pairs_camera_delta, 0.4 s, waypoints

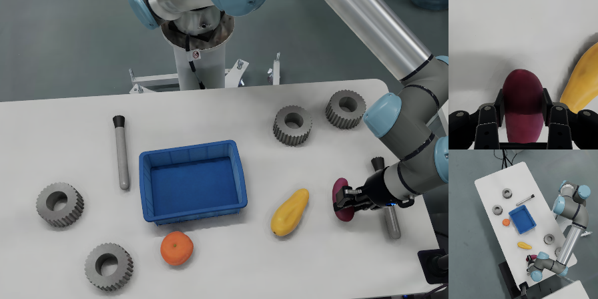R 289 137 962, -37 42 83, -93 -16 -33, 42. Camera 966, 1 -45 -89

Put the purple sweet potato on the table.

position x=+0 y=+8 z=+15 rotation rx=+0.1 ry=+0.0 rz=-0.1 grip=-40
